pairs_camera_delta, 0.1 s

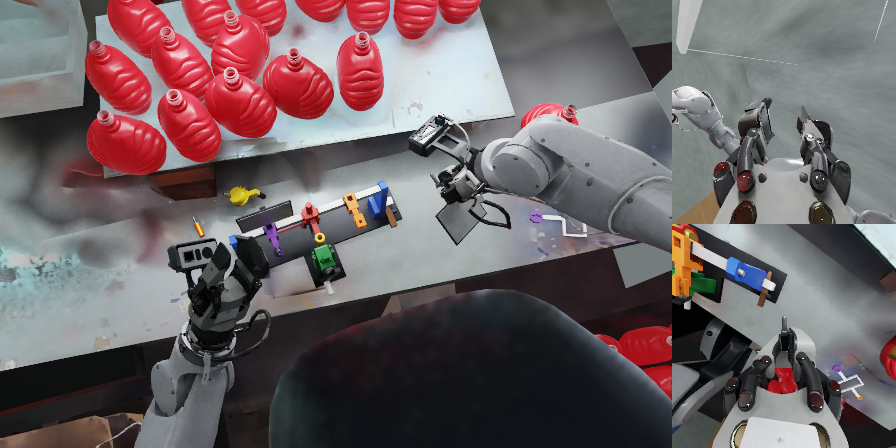R 193 -61 961, -33 13 93, 68 -65 33, 10. L -120 33 658, 36 -78 -51, -72 12 -69, 32. Camera 1042, 0 -32 -95

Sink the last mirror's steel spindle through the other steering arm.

R: position x=-8 y=+4 z=-17 rotation rx=+0.7 ry=-4.3 rz=+8.8 grip=-10 | L: position x=+6 y=-14 z=-13 rotation rx=+6.6 ry=-5.0 rz=+4.9 grip=+1
